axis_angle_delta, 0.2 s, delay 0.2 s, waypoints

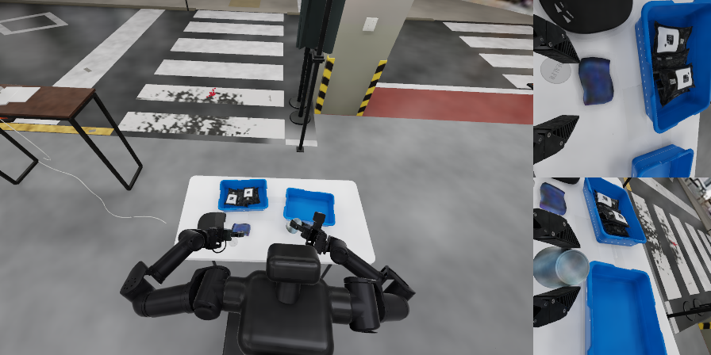R 444 -90 169, 67 36 -65, 9 -91 -40, 60. L 385 254 107, 47 -27 -84, -17 -96 21, 78. Camera -122 71 1285, 62 2 -79, 8 -100 3

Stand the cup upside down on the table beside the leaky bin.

right position: -3.7 -3.5 -1.3; rotation: -0.86 -0.36 0.37 23.6; gripper: 1.9
left position: -2.4 2.4 -2.1; rotation: 0.82 -0.18 -0.55 14.4; gripper: 7.8
